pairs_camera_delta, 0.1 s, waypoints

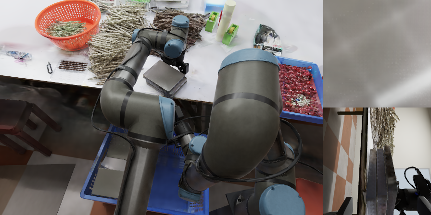R 48 -5 955, -36 -80 48, 0 -52 -86, 87. L 72 -191 1102, -5 59 81, -78 -53 33, 88. Camera 844, 0 -52 -85

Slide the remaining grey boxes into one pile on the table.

R: position x=+1 y=+0 z=+0 rotation rx=+0.1 ry=+0.0 rz=+0.1 grip=+1 | L: position x=-28 y=+2 z=-5 rotation rx=+0.2 ry=-7.8 rz=-12.5
